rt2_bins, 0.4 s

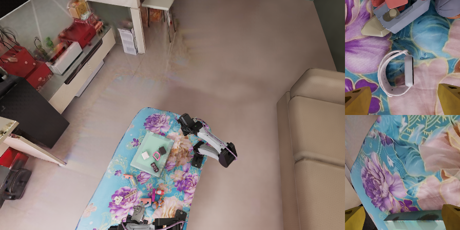R 187 -368 132, 46 -37 -80, -65 48 -59, 74. L 228 290 60, 0 -34 -94, -99 -11 3, 68. Camera 32 241 1269, 19 -50 -84, -94 -35 0

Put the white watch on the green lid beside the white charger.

0 128 128 128 128 128 128 56 131 123 113 129 125 128 68
